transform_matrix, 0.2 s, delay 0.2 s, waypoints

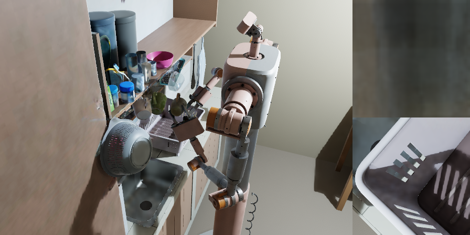R 351 -172 450, 46 62 -63, 63 -73 -26, 78. L 321 84 615, 57 -14 81, 82 20 -54, 70. Camera -158 1287 1452, 31 -77 -56, -93 -37 0
right matrix: 0.627 0.630 0.457 0.351 0.278 -0.730 0.624 -0.172 0.727 -0.265 -0.633 0.450; gripper: 0.078
left matrix: 0.086 0.820 0.566 0.321 -0.969 0.201 -0.145 0.084 -0.232 -0.536 0.812 0.615; gripper: 0.070

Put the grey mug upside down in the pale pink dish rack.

right matrix: 0.520 0.752 0.406 0.341 0.486 -0.651 0.583 -0.122 0.702 -0.106 -0.704 0.470
left matrix: 0.185 0.738 0.649 0.336 -0.781 0.512 -0.359 0.046 -0.597 -0.440 0.671 0.535; gripper: 0.055
